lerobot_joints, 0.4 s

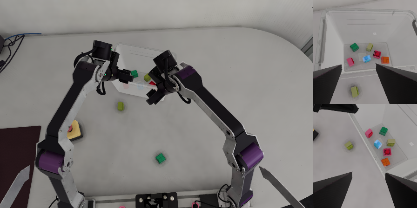R joints 32 112 107 -56 -7 -11, 398 -25 213, 32 34 -89, 70 -71 -2, 57. L joints -19 115 108 -50 4 2, 480 119 220, 51 -23 -83, -37 -93 3, 56. Camera 18 -15 923, 41 0 -91, -5 -100 -2
{"right_j1.pos": 31.6, "right_j2.pos": 112.4, "right_j3.pos": 106.7, "right_j4.pos": -56.3, "right_j5.pos": -6.6, "right_j6.pos": -10.5, "right_grip.pos": 64, "left_j1.pos": -18.6, "left_j2.pos": 114.7, "left_j3.pos": 108.0, "left_j4.pos": -50.2, "left_j5.pos": 3.5, "left_j6.pos": 2.5, "left_grip.pos": 63}

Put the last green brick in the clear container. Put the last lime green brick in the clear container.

{"right_j1.pos": 38.1, "right_j2.pos": 105.6, "right_j3.pos": 95.6, "right_j4.pos": -58.2, "right_j5.pos": -1.8, "right_j6.pos": -2.8, "right_grip.pos": 66, "left_j1.pos": -20.0, "left_j2.pos": 106.5, "left_j3.pos": 93.5, "left_j4.pos": -44.6, "left_j5.pos": -0.6, "left_j6.pos": -1.6, "left_grip.pos": 65}
